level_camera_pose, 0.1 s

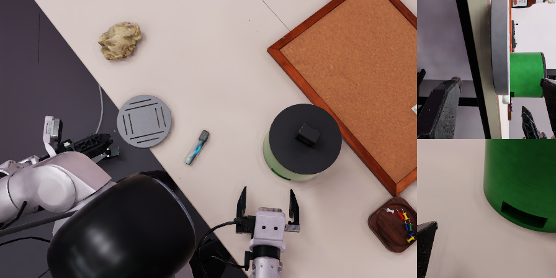R 114 881 88, 9 33 94, 100 -6 -8, 82. L -209 922 201, 88 13 46, 14 -99 0, 52. Camera 931, 0 98 22, 100 0 0
R528720272509533594600494492082 L448730300588513546514401500052

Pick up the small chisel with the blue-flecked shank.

R518721276501536593600496500082 L448730300588512546514401500050
